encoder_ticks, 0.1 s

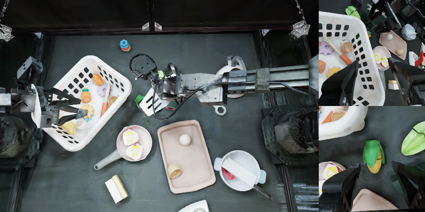R joints -12 16 15 -9 32 42, 110 7 64, 17 41 -90, 71 -68 -17, 58. L joints 12 -46 63 4 18 -44, 58 191 176, 18 -80 -58, -68 -52 52, 55. Camera -111 -20 701, 30 -1 -95, -1 -100 0
1911,2232,2223,1941,2413,2526,58,2182,1521,2768,2091,2253,1549,55

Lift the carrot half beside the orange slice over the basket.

1907,2257,2191,1964,2444,2518,57,2214,1629,2677,2138,2405,1403,54
